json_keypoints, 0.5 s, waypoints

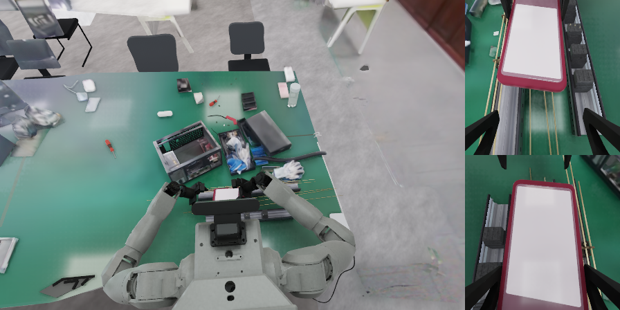R 474 -45 143, 2 70 -71, 100 -2 1, 82. L 467 115 140, -1 -77 -64, -100 1 0, 89. Camera -99 -12 1382, 56 -3 -83, -8 -100 -2
{"right": {"points": [472.0, -128.9, 228.5, 423.4, -43.6, 142.7, 525.4, -45.6, 143.5]}, "left": {"points": [467.3, 207.2, 217.6, 412.0, 115.9, 140.2, 521.3, 114.7, 140.8]}}

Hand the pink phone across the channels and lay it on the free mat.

{"right": {"points": [471.7, -128.1, 230.1, 443.3, -43.0, 144.7, 504.2, -44.0, 145.2]}, "left": {"points": [478.0, 164.2, 217.6, 421.3, 72.7, 141.3, 530.5, 69.8, 142.0]}}
